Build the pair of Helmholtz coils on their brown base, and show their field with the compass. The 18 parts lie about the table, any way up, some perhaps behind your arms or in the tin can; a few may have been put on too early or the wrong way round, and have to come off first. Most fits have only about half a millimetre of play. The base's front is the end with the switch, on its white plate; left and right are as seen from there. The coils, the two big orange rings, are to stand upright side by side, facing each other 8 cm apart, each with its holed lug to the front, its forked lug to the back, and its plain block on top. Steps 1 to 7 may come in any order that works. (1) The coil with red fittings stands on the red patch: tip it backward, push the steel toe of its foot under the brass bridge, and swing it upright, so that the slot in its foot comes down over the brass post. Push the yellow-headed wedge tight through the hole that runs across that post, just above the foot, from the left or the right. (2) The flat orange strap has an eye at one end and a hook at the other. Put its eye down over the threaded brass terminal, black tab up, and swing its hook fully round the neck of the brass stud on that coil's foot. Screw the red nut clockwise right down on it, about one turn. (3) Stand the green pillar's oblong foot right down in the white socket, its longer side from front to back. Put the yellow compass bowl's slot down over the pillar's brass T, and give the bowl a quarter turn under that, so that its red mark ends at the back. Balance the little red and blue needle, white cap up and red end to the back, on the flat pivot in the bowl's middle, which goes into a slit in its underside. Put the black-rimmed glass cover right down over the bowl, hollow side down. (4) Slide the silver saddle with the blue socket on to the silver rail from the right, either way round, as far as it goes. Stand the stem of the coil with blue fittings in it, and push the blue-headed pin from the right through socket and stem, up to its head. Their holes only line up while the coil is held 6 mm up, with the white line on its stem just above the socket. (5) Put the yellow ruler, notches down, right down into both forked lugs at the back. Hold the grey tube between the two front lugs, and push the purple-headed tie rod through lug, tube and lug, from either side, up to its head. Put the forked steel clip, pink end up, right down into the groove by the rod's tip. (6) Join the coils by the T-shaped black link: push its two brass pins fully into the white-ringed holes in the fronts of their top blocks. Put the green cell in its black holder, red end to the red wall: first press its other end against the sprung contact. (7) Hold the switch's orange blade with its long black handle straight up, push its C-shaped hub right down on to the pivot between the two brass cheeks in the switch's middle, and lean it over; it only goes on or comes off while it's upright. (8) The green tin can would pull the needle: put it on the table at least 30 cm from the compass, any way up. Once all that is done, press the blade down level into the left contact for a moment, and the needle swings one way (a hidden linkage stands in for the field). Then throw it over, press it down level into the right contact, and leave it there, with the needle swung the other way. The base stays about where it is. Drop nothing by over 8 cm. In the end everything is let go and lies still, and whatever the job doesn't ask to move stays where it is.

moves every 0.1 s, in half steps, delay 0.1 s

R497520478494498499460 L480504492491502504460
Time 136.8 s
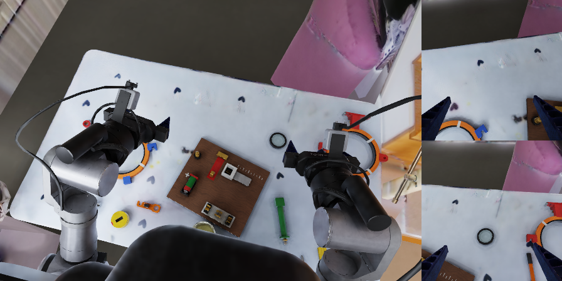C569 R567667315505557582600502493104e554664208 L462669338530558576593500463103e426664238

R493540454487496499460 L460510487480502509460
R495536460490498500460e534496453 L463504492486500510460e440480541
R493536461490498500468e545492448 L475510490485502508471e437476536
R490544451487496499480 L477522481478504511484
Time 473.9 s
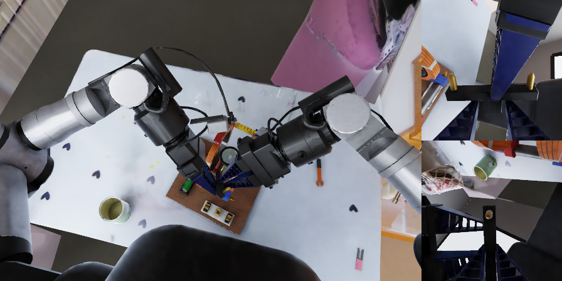C569 R506652284422558477559558444014e596607249 L506656280559558443502429429033e411620290

L500502498500500500466
L500502500500500500479
L500502500500500500479
L500502500500500500479
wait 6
R500500500500498502514
R500500500500498502511
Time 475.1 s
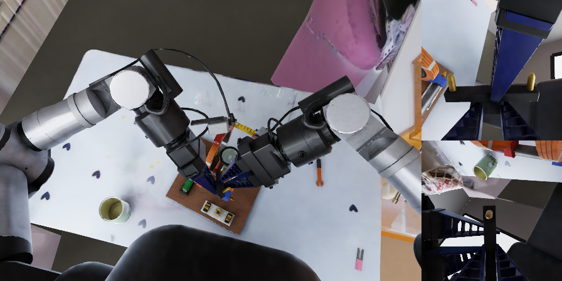C569 R506652284422558477559558444015e595607249 L506656280559558444501429429022e411620290

R500500500500500500508
hold
hold
hold
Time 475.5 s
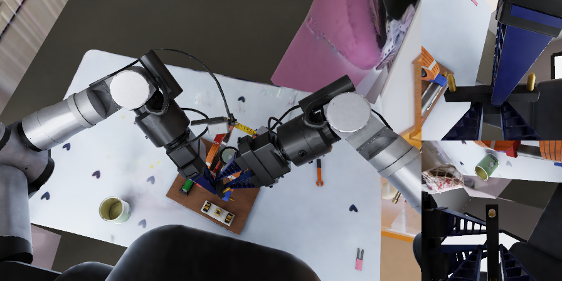C569 R506652284422558477559558444024e596607249 L506656280559558444502429429022e411621290

R524486505
R548470511
R566480509503500493515
R569500498505498486515
R546506495504498491509
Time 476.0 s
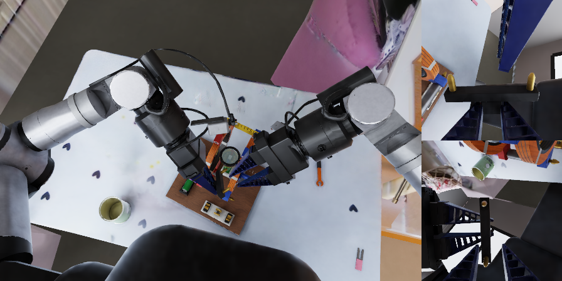C569 R518649285425562477562556446037e598604247 L506656280559558443501429429022e411621290

R540520488505498488500
R551536480506498482500
R559544474506496480500
R535526481504498489500
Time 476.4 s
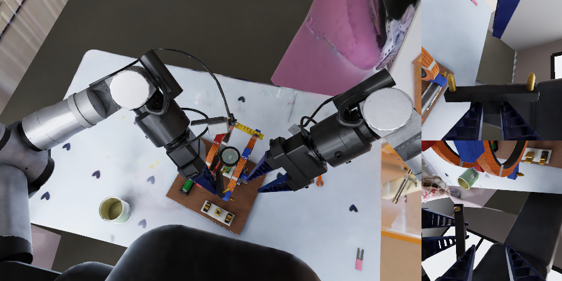C569 R528654282432571479569551449038e602601242 L506656280559558443501429429022e411621290

R535526481504498489500
R548536478505496485500
R557544472506496482500
R534528480504498489500
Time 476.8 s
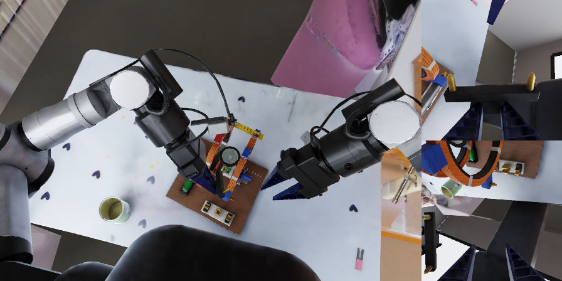C569 R537661278440578482575546453038e605599238 L506656280559558443501429429022e411621290

R534528480502498489500e511506479
R548536476503498487500e514504472
R555542471505498485500
R532526480502498491500
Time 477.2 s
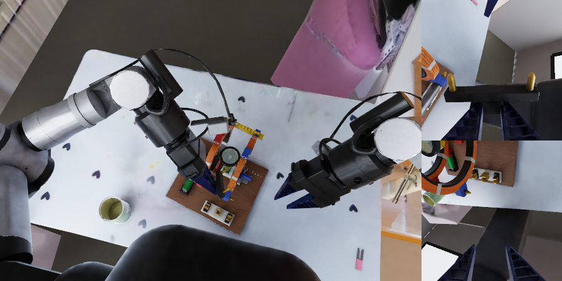C569 R546667275448584484580540455038e607598232 L506656280559558443501429429022e411621290

R531526476500498492500
R547536472504498489500
R556544466503498487500
R533526476501498494500
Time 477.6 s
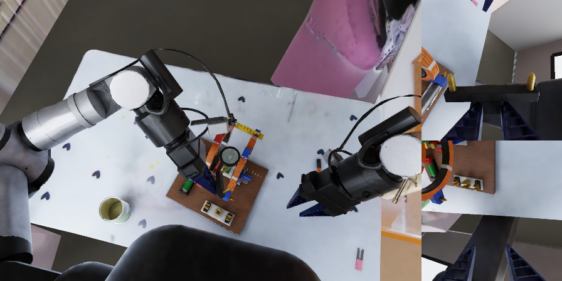C569 R555673270455588485583536457038e610597227 L506656280559558443501429429022e411621290

R534526478503498493500
R545536473504498489500
R555542464501498487500
R531526476501498494500
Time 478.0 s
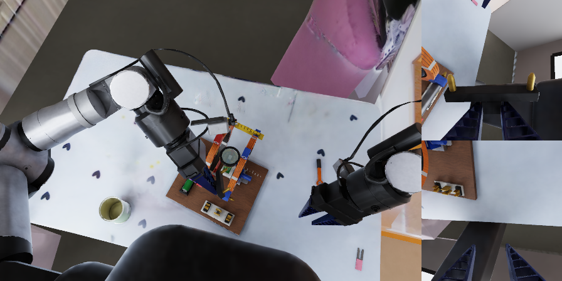C569 R563680266461591487586531460038e611595221 L506656280559558443501429429022e411621290

R534526478503500493500
R545536473504498489500
R555544462501498487500
R529526475501498494500
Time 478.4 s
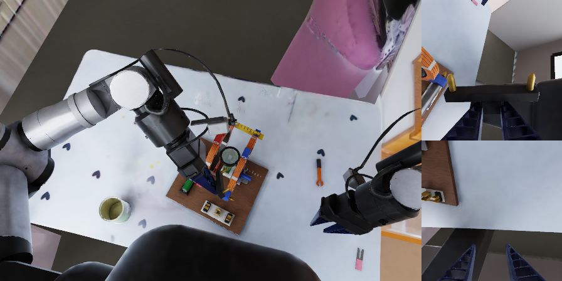C569 R572686261467594489588526461038e612593217 L506656280559558443501429429022e411621290

R533526476501500494500
R545536473504498491500
R557544462501498487500
R533526474500500492500
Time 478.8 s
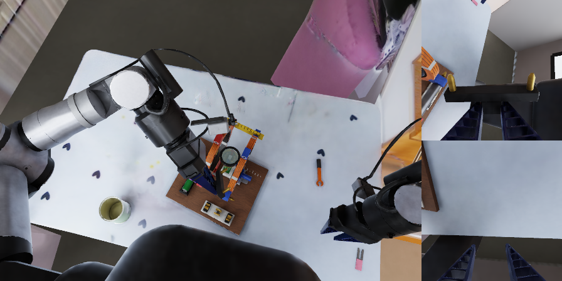C569 R581692257474596491590521463038e613592213 L506656280559558443501429429022e411621290

R531526476501500494500
R545534473504498491500
R557542462503498487500
R533526474500500492500
